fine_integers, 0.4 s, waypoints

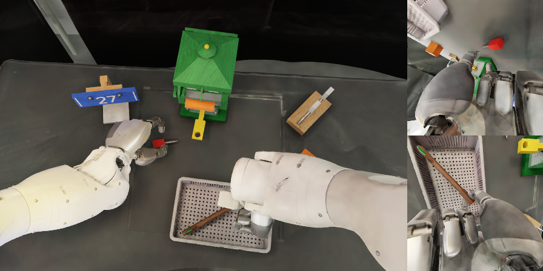R 350 -59 66, 13 60 -79, 73 48 49, 9, tips -43 -85 194, -42 -101 194, -25 -77 96, -5 -80 91, 13 -87 82. L 511 121 57, 19 -44 -88, 97 23 10, 31, tips -46 75 196, -45 114 196, -25 77 98, -4 79 93, 14 85 83. Camera 237 13 950, 30 0 -95, 1 -100 0
35025,-5856,6569,-11977,-25884,-9513,922,-4268,-8469,19413,-4193,-10142,19394,-2546,-7741,9637,-523,-8037,9077,1280,-8659,8151,51083,12106,5673,16902,20799,-3168,3113,-4591,7487,19598,-4458,11446,19588,-2528,7705,9794,-402,7899,9314,1434,8477,8250

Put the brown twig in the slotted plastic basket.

35032,-5772,4350,-12035,-25840,-9288,0,-4289,-8424,19436,-4168,-10073,19361,-2546,-7741,9637,-521,-8034,9081,1280,-8659,8151,51080,12103,5674,16901,20795,-3158,3307,-4579,7515,19591,-4441,11399,19574,-2526,7702,9797,-405,7903,9308,1434,8477,8250
